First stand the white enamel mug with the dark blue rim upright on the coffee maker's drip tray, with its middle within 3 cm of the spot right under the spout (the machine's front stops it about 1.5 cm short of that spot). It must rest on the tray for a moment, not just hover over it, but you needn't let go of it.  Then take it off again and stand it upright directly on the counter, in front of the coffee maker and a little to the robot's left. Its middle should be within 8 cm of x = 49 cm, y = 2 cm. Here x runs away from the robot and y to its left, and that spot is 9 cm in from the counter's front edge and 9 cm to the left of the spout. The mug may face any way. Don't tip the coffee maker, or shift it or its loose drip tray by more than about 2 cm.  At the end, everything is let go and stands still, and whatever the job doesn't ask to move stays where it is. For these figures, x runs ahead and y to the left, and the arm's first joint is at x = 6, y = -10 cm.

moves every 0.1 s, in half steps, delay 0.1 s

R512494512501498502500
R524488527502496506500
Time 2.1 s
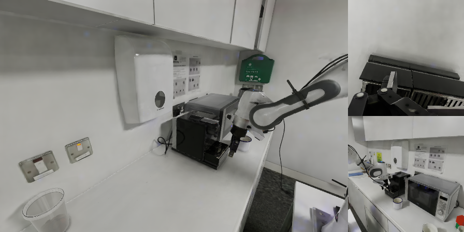C521 R573620416482598503460496409087e666507343

R554476555504488514489
R579464579505482522489
R603456599509476535476
R617452607512470543484
R624458608514464548469
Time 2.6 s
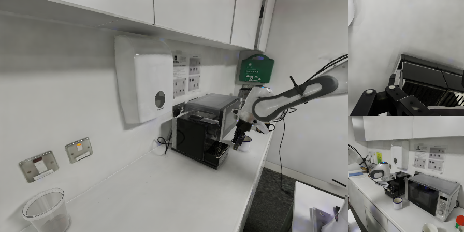C521 R584616431473596504468495405070e670507344

R623464604516462552479
R611474603515462550483
R598482602513462547493
R570488594511466537500
R552496597510472528500
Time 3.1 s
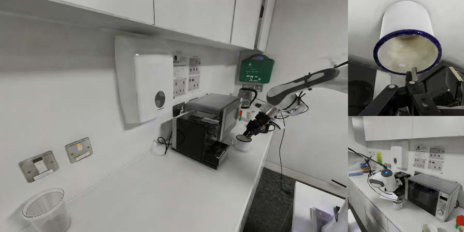C521 R610612451445583502489496401040e679509347

R526504582509480516500
R511514571508484508500
R496512547505488502500
R490506533504492498500
R489498520502494499500
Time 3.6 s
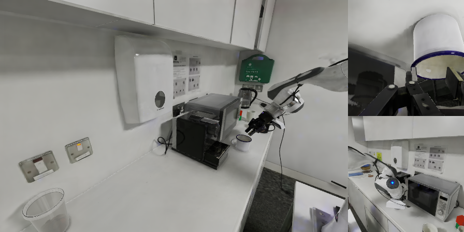C521 R618614462436577500499499400040e671509356

R488492514
R491488510502496504500
R495488509502496504500
R496490506
R495494504
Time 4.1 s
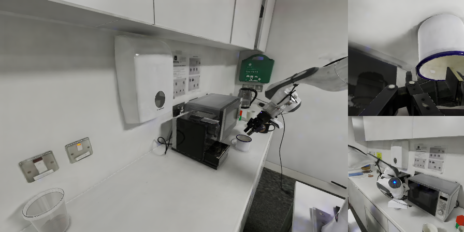C521 R617613464436577499500500400040e668509358

R496498502
hold
hold
hold
hold
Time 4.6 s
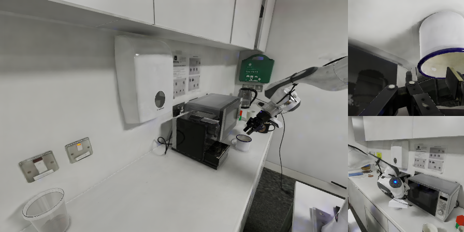C521 R616613464436577499501500400040e667509358

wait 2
R492508508
R484518518
R476530519
R470542517
R471546513
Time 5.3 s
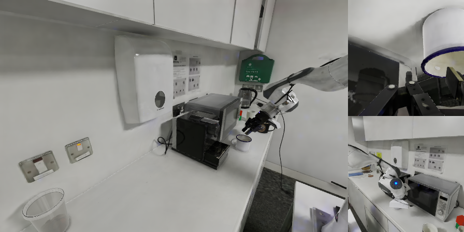C521 R614614466434575500501500400040e663510360

R473544509
R478536505
R482530503
R488518503
R494512502
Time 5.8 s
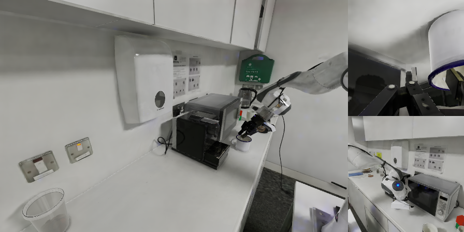C521 R609621467436577499501500400040e654512363

R496506502
R497504499
R497504499
R499504498
R499504498
hold
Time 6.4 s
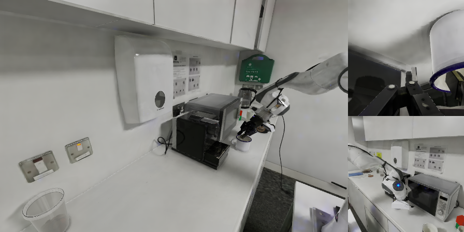C521 R608621467436577499502500400040e653512364

hold
R503502501
hold
hold
hold
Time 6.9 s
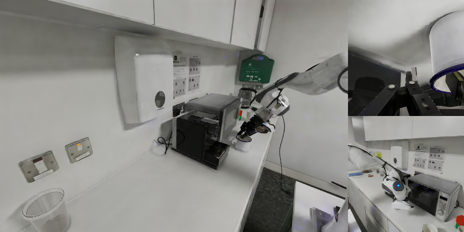C521 R609622467436577499501500400040e653512364

hold
R500500500500502500460
R500500500500502500460
R500500500500500500463
R502500499500500500473
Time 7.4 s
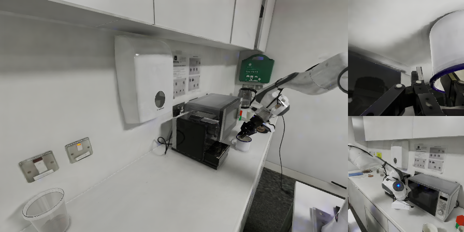C521 R608622467436577499501500400022e653512364

R502500499500500500482
R502500499500500500490
R502500499500500500490
R502500499500500500490
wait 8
R494486492
R491472484500502500490
R484448457500520500490
R477424430500536500490
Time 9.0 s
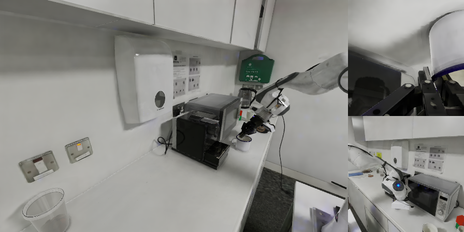C521 R609622467437578500500500400010e656512362

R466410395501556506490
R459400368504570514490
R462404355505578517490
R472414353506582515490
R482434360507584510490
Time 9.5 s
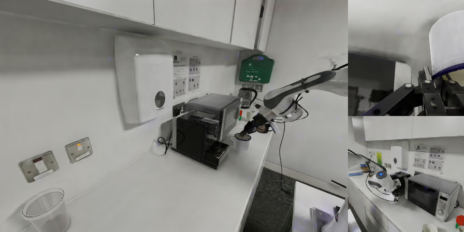C521 R603611452444579524461500408010e679509343

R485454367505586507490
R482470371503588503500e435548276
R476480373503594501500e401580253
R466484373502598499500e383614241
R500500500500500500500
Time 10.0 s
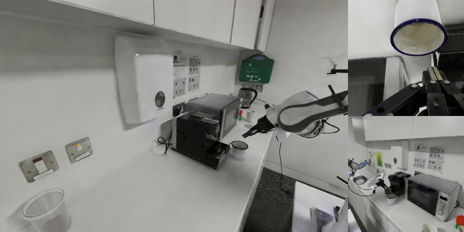C521 R595601431457577547424498435000e680513314

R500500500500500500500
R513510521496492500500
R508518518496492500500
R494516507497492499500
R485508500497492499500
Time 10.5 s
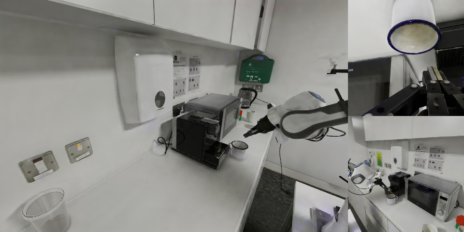C521 R596600429460576551420498440000e677515306

R484504498498494501500
R486500497
R487500501
R492498501
R495500504
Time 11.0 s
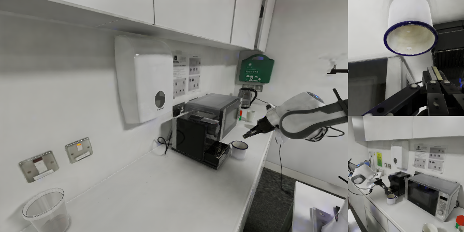C521 R594601429458576550421497438000e678515308

hold
hold
hold
hold
hold
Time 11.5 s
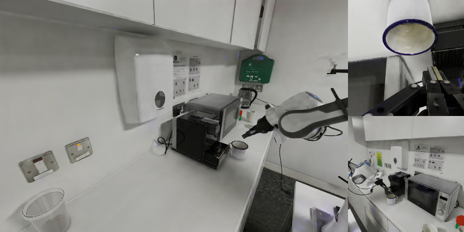C521 R594601429458576549422497438000e678514309

hold
R510500509502494499526
R521500519502488499526
R539506540501470497535
R552512556501456497526
R557526563499442498518
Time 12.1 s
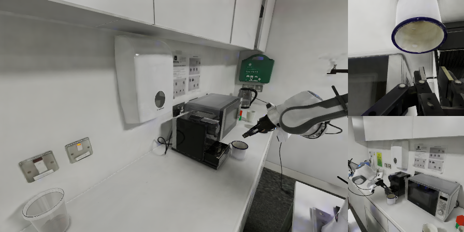C521 R598601433455576547427499431026e682513314

R553538562498436496510
R535548546497444499500
R516550532497452499500
R484548520498470501500
R462544514496482502500
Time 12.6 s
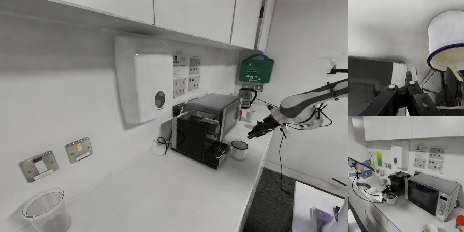C521 R609609444444577531453502412040e692512332

R448542511497490503500
R447542518
R454540520e448488568
R461536521e449490559
R467528520
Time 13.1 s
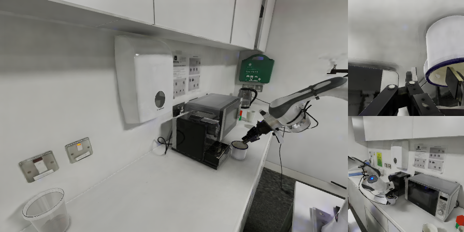C521 R602618445442577526460500409040e688510344

R473520518
R480508515
R487500510
R490494507
R491492504
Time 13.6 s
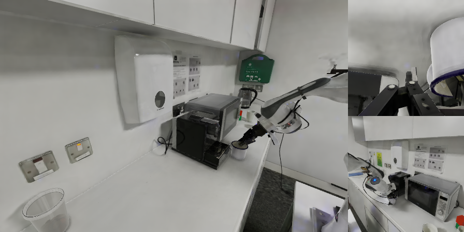C521 R599623447443578526460501408040e682509350

R492492501
R492492501
R494492501
R496494500
R497496499
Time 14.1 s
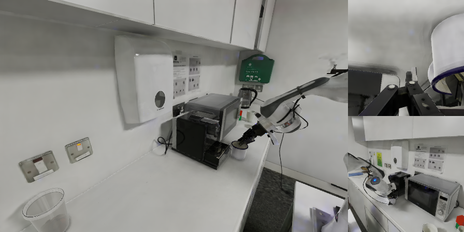C521 R599622448442577527459501409040e681509350

hold
hold
hold
hold
R499498498500500500460
R499498498500500500460
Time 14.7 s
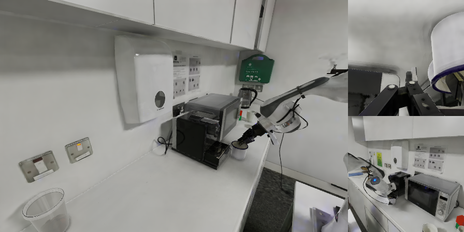C521 R598622448442577527459501409038e681509351

R499498498500500500463
R499498498500500500473
R499498498500500500482
R499500498500500500490
R499500498500500500490
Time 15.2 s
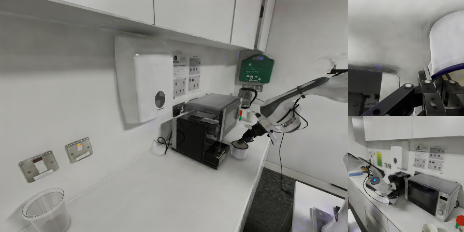C521 R598622448442577527459501409010e681509350

R499500498500500500490
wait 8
R502486490500502500490
R504472483500504500490
R507448460498520501490
R514430440498536501490
R510422411498556501490
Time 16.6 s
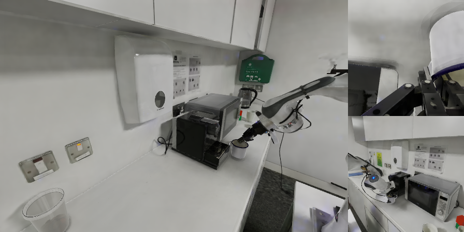C521 R597617445443577530455501411010e682509345

R509424389498570501490
R502438377498582501490e440554232
R499448370499592498490e410596197
R487462368498602496490e386636186
R475474365498610494490e370680186
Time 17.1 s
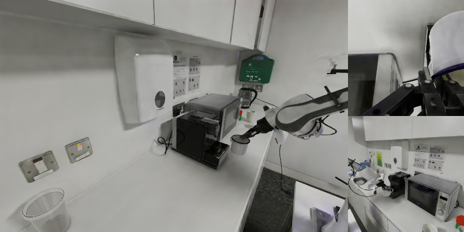C521 R592602430452575546429499429010e680513315

R468492379494606492490e363686226
R466506399495602489490e360682273
R473516431497588488490e371654335
R478518464497570488490e388614396
R493516490496546491490
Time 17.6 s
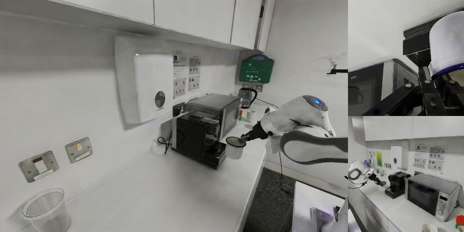C521 R581598411475575562406498465010e666533281

R507510506493528494490
R512510508490518496490
R510514504490512496490
R507516501490510496490
R507516501490510496490
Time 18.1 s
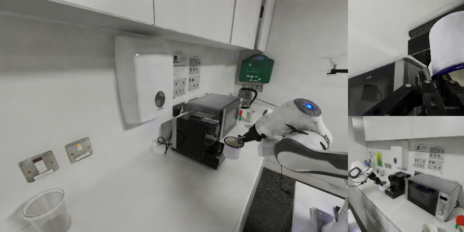C521 R580598410484574566403499477011e658541274

R505514502491508495490
R503510501494506496490
R498508501
R497508497
R497506497
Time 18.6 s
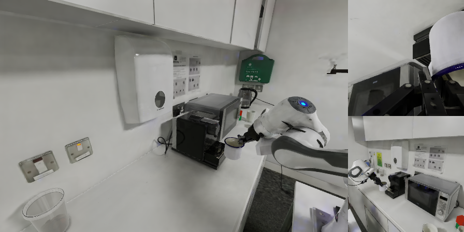C521 R581599411488576564402500482011e656541274

R497504497
hold
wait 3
R491504508
R481508517
R472510527
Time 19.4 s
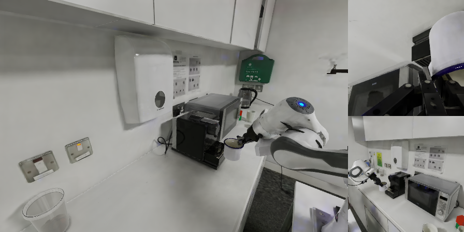C521 R580600410489577563402501481011e655540275

R464510537
R459506541
R457502542
R456498540
R457498538
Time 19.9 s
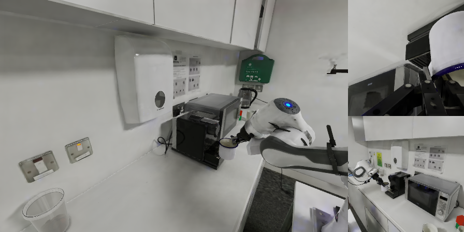C521 R575602415490577563402502482010e648537280

R459498537
R462498534
R465496530
R468496527
R473496524
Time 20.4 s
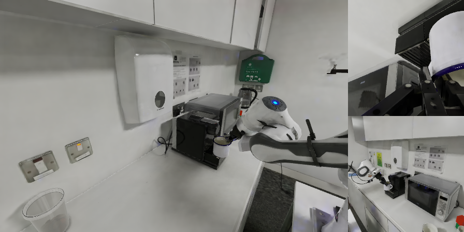C521 R569602420490577562402502482011e641534285

R475496524
R482500519
R488504514
R493506509
R494508507
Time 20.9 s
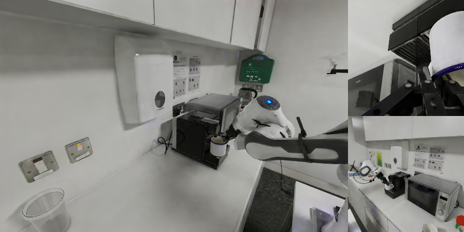C521 R566602423490577562402501482011e638532288

R496508506
R498506505
R500506504
R500506504
R500506504
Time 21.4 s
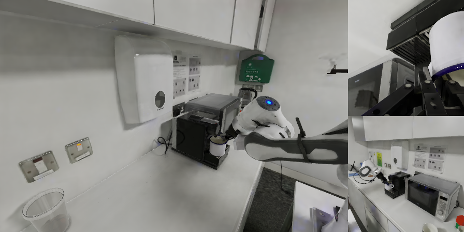C521 R566602423489577563402501482011e638532288

R502506504
R505506502
R506506499
R506506499
R506506498
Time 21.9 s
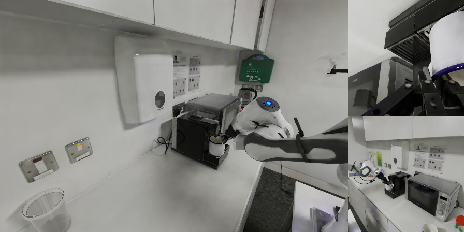C521 R565602424488576563402500481011e638532289

R506506498
R506506498
R506506498
R504498498
R499488498
R499488498
R499488498
R499488498
R499488498
R508488492
R515488485
R527488476
R534488468
R546486459
R552486454
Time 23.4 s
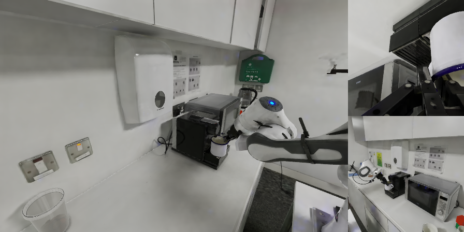C521 R568602422488577563402500482011e641532287

R553482436
R552478419
R534482396
R517486382
R497504380504500505490
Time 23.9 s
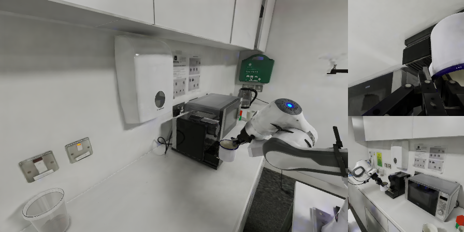C521 R575602409490578562402502481011e653537278

R484520385504502505490
R479546411505502507490
R479566435505502507490
R486568462502502506490
R488560483503502507490
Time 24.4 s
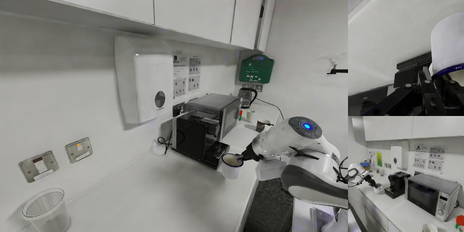C521 R573611390491578562402504480011e664547270

R487540495502502510490
R485532500502500510490
R481522502500500511490
R481518502500500511490
R479512502499500509490
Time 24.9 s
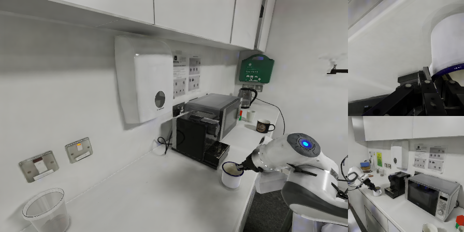C521 R574620389492577563402505481011e663548269

R481510502499498509490
R481504502499498509490
R480502500499498509490
R482502499499498509490
R482502499499498509490
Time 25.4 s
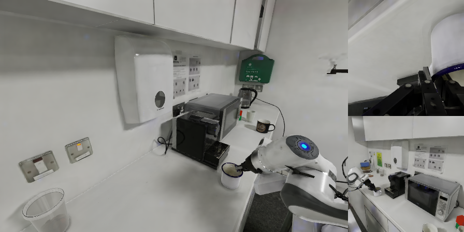C521 R574621389491577563402504481011e662548269

R482502499499500509490
R485502500499500509490
R487500499499500507490
R491500499
R494500501
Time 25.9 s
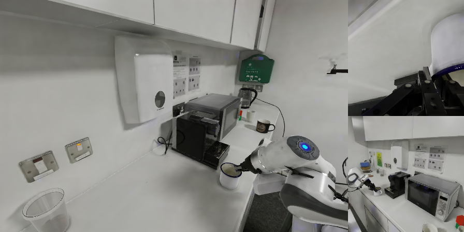C521 R572622389489577563402501481011e662547269

R496500500
hold
hold
hold
R499500498500498500529
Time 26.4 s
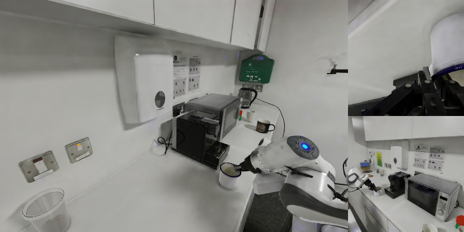C521 R572622389488577563402500481011e661547270

R499500498500498500529
R499500498499500498528
R499500498499500498519
R499500498501500497510
hold
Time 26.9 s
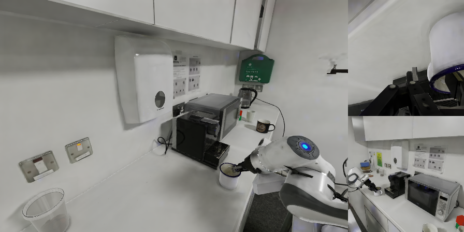C521 R571622389488577563402500481039e661547270

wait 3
R503498503
R503498503
R504498500
hold
R504476498
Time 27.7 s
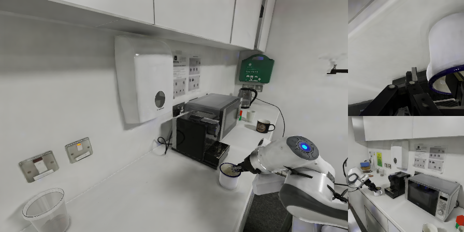C521 R571622389488577563402500481040e661547270

R502454499
R503420497
R505394491
R506400484
R507416482
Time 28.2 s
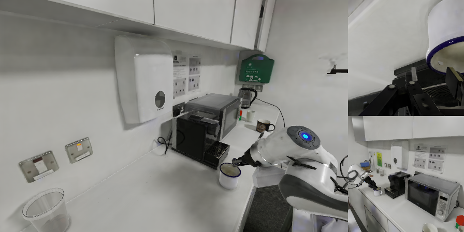C521 R571612389490577563402501483040e663549268

R508450483
R511474489
R511488495
R511494495
R509494496
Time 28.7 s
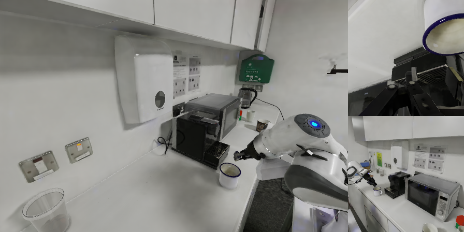C521 R571604388489576564402500482040e666552267

R509496496
R509496496
R507498497
R506502499
R506504499
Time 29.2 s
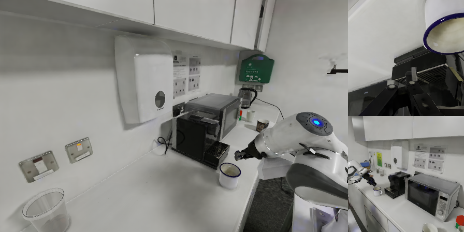C521 R571603387489576563402501481040e667551267

R505504502
hold
hold
hold
hold
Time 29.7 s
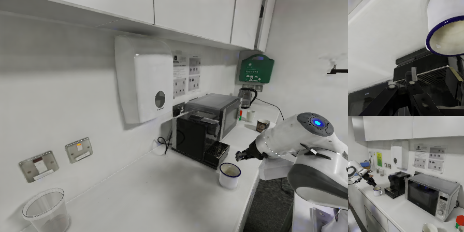C521 R572604387489577563402501481040e668551267

hold
hold
hold
hold
hold
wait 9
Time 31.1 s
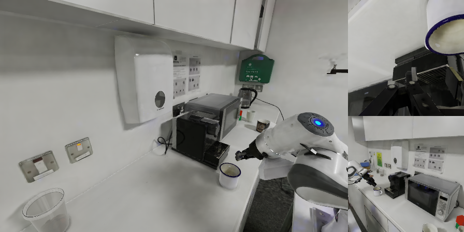C521 R572604387489576563402501481040e668551267

hold
hold
hold
hold
hold
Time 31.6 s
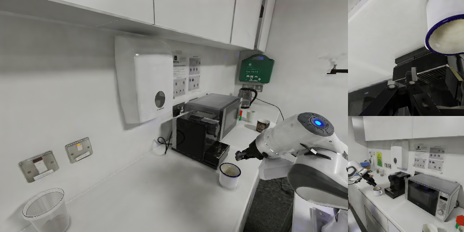C521 R572604387489576563402501481040e668551267

done
